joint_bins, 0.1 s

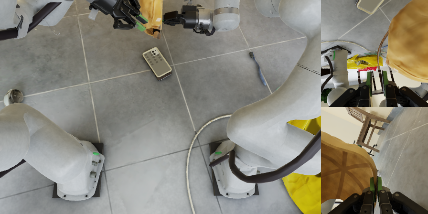R joints -26 47 34 -111 77 110 -84, 567 0 166, 0 100 1, 43 1 -90, 6. L joints -36 -16 24 -140 -48 118 -54, 406 56 317, -12 -73 -68, 94 -31 16, 22. Camera -118 23 920, 35 -4 -94, -1 -100 4

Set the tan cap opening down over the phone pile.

128 128 128 128 128 128 128 1 128 128 128 128 127 129 128 65
